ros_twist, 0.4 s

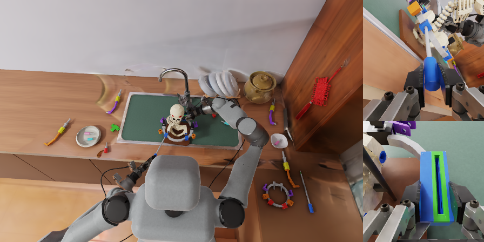R 632 22 62, 7 78 -62, 100 -9 0, 31. L 336 158 63, 82 -55 -13, -17 -46 87, 16. Camera -163 -35 1227, 55 3 -84, 6 -100 0

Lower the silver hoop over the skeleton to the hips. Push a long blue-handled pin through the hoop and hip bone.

right_twist: {linear: {x: 0.000, y: 0.000, z: 0.000}, angular: {x: 0.00, y: 0.00, z: 0.00}}
right_gripper: {position: 0.021}
left_twist: {linear: {x: 0.033, y: -0.011, z: 0.003}, angular: {x: 0.00, y: 0.00, z: 0.00}}
left_gripper: {position: 0.000}
